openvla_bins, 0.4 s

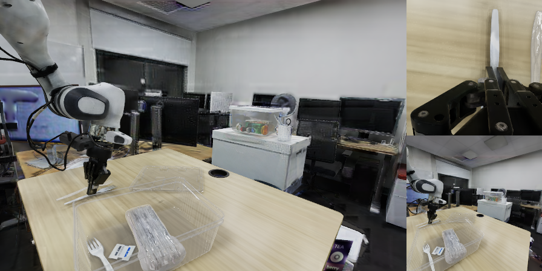R -362 180 638, -21 98 1, -80 -18 57, 8. Camera 353, 5 -97 -22

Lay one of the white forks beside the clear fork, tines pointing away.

128 128 128 128 128 128 65
